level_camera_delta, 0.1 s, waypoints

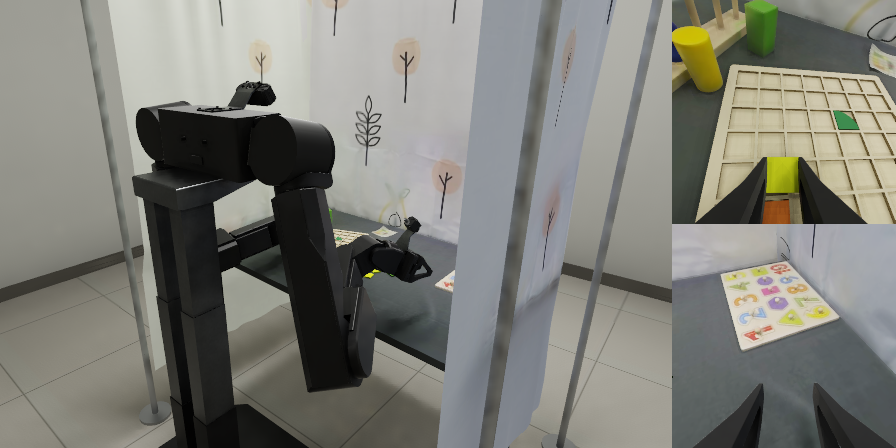R 209 475 988, 79 45 41, 46 0 -89, 37. L -85 559 1424, 43 52 74, 90 -15 -42, 23. Camera 589, 0 34 94, 100 0 0

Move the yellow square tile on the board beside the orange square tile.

R500501499500500500501 L501497509502499499493
